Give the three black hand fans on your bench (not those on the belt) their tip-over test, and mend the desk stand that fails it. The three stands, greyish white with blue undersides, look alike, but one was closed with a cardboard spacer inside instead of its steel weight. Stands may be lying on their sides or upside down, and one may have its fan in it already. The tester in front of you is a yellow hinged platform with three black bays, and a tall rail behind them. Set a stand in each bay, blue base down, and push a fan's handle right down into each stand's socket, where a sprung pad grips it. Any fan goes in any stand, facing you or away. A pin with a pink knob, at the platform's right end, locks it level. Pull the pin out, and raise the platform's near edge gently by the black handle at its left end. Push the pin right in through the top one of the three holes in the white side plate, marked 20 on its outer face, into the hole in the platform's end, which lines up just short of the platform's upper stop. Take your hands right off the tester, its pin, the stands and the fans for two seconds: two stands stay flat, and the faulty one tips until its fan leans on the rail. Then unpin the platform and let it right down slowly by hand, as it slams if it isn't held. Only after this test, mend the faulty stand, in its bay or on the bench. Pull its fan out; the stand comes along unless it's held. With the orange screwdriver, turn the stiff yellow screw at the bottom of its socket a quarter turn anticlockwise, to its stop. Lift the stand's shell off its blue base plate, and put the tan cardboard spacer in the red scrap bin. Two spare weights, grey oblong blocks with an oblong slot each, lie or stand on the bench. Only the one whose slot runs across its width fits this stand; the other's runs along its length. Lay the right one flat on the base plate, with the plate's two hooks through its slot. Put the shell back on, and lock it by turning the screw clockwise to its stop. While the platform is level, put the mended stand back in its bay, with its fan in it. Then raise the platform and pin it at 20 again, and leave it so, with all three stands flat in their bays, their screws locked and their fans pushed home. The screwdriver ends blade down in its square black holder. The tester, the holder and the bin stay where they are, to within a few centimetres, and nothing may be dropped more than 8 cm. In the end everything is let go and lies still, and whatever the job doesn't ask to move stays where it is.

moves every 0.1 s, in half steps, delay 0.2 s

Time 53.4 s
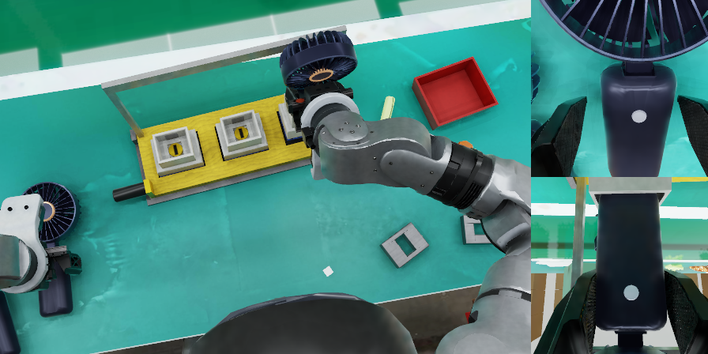C575 R516652323483567572403499478040e566621274 L427681266499600502599501515064e430614231

R501524484495498497490
R499522485493498496490
R501522488493498496490
R501522488491498496490
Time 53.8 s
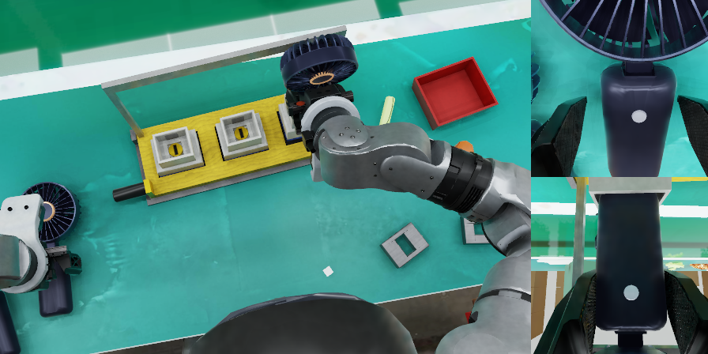C575 R516652322483566573402499478040e566622273 L427681266499600502599501515064e430614231

R501522488493498496490
R501522488491498496490
R501522488493498496490
R501522488491498496490
R501522488493498496490
R501522486491498496490
R501522488493498496490
R501522488491498496490
R501522488493498496490
R501522488491498496490
R501522488493498496490
R501522486491498496490
R501522488493498496490
R501522488493498496490
R501522486489498495490
R501524484487498495490
R502524482483496492490
R500524480481496494490
R503524478481496492490
